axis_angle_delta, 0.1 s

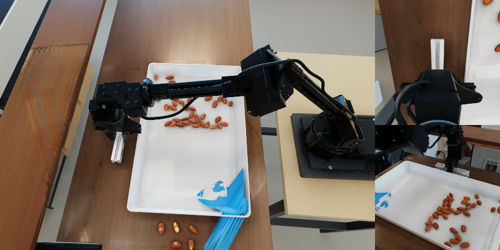R 484 22 36, 10 0 -100, -100 1 -10, 20. Camera 320 241 541, 2 -44 -90, -100 -4 0

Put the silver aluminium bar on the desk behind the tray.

position: -0.1 -0.2 -1.1; rotation: -0.24 0.75 0.62 0.2; gripper: 0.8
